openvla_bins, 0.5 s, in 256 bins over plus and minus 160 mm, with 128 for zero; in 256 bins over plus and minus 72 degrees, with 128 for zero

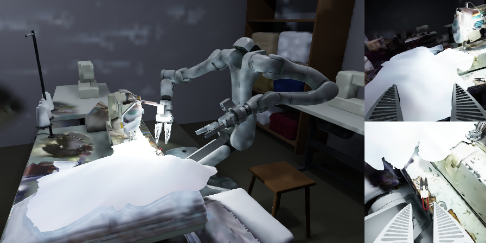R -118 115 1590, -9 99 -14, -97 -5 22, 44. L 95 60 1301, -87 45 -20, -25 -7 96, 119. Camera 705, 0 -94 -34

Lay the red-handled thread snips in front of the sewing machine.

127 133 126 129 126 128 96 128 128 128 128 128 128 252
